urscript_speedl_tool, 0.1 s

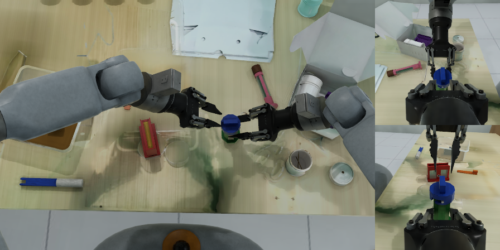R 114 1183 389, -82 58 1, -2 -4 100, 34. L 73 1100 387, 71 71 -2, -3 -1 -100, 30. Camera 1251, 0 95 32, 100 0 0

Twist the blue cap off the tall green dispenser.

speedl(in_tool([-0.050, -0.019, 0.013, 0.04, 0.07, 0.09]), a=5) # right
rq_move(255) # right
speedl(in_tool([0.000, 0.000, 0.000, 0.00, 0.00, 0.00]), a=5) # left
rq_move(180) # left
